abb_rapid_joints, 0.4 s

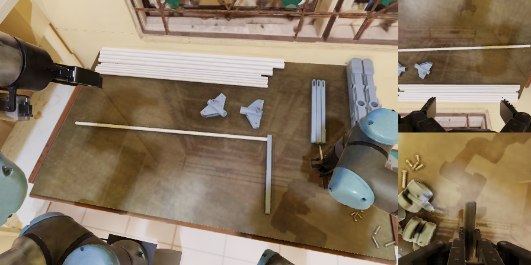R joints 67 -95 138 -133 -90 -28, 376 -288 64, 0 0 -100, -10 99 0, 14. L joints 72 -127 112 -103 -83 -15, 370 333 428, 49 -1 -87, 1 100 -1, 87. Camera 102 -15 811, 42 17 -89, 19 -98 -9
T_ROB_R: MoveAbsJ [67.3,-94.8,137.6,-133.5,-90.3,-27.8], vmax, fine, tool0;
T_ROB_R: g_MoveTo 13.8;
T_ROB_L: MoveAbsJ [72.5,-127.3,112.1,-103.5,-82.8,-14.6], vmax, fine, tool0;
T_ROB_L: g_MoveTo 87.1;

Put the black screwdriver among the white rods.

T_ROB_R: MoveAbsJ [84.3,-91.6,127.7,-126.9,-90.5,-10.9], vmax, fine, tool0;
T_ROB_R: g_MoveTo 0.0;
